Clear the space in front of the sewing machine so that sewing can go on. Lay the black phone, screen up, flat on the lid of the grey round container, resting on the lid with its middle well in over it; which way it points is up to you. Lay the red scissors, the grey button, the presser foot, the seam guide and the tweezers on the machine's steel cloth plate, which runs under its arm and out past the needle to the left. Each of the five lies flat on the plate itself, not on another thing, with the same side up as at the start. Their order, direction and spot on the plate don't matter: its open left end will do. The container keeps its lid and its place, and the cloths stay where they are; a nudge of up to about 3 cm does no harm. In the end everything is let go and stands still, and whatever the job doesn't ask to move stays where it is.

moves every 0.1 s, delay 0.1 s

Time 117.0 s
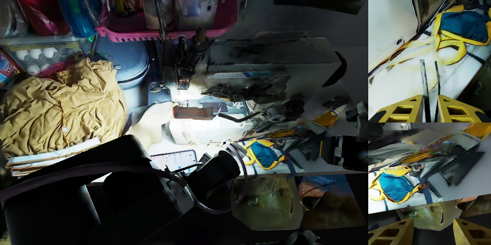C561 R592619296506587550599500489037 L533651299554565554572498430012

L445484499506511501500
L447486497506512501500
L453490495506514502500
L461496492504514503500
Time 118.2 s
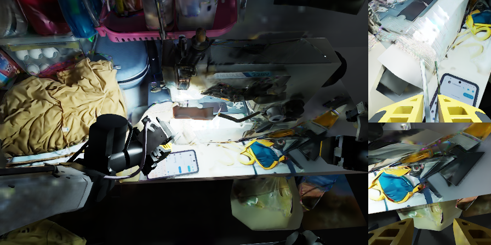C561 R592619296506587550599500489037 L490633308569554548554506416012

L482477518508520500500
L485479522508520500500
L487483526507520501500
L494494517505516501500
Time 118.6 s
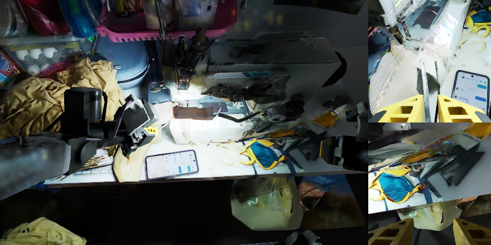C561 R592619296506587550599500489037 L484625316574554541543510410012

L495501518505515501500
L494505520502514501500
L492507530502514501500
L493507533503514502500
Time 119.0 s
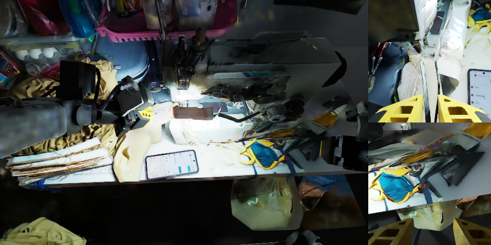C561 R592619296506587550599500489037 L481622325577554534531514406012

L496510533503514501500
L497513533503513501500
L499517531503512501500
L500520528502511501500
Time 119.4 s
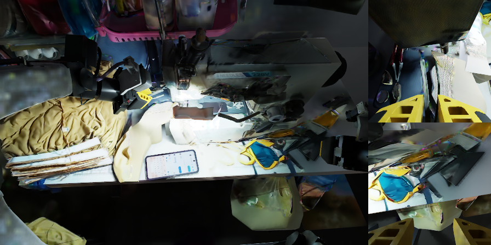C561 R592619296506587550599500489037 L480622338578557527520518404012

L501519516500509500500
L502520512499508499500
L502521510499507499500
L502521508498505498500
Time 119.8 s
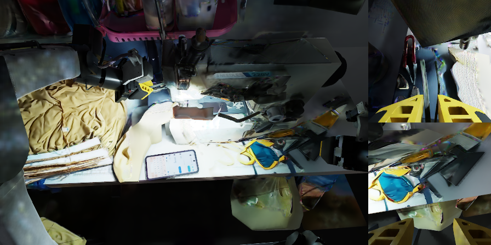C561 R592619296506587550599500489037 L480623346578558523512522403012

L503524503497505498500
L504525501495504498500
L504525501495504498500
L505525498495503498500
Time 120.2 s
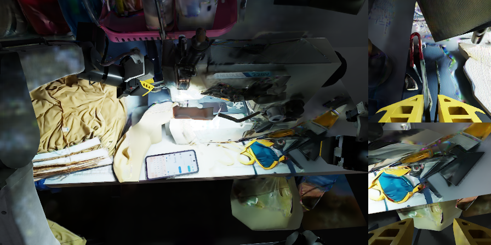C561 R592619296506587550599500489037 L480626350578558522509525403012

L505525496495503497500
L504524495495502497500
L504526495495502497500
L505526494495502497500
